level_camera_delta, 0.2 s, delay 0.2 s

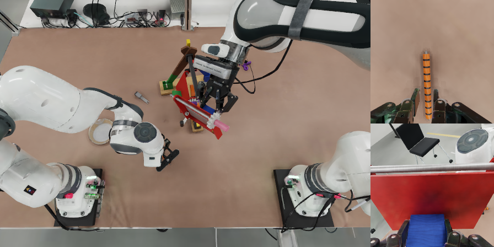R 67 559 241, -32 66 -68, -71 32 63, 51. L -134 903 179, 1 100 1, -70 1 -72, 21. Camera 934, -1 94 35, 100 1 0

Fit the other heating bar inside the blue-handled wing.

R500500500500500500460 L505513496498500501501
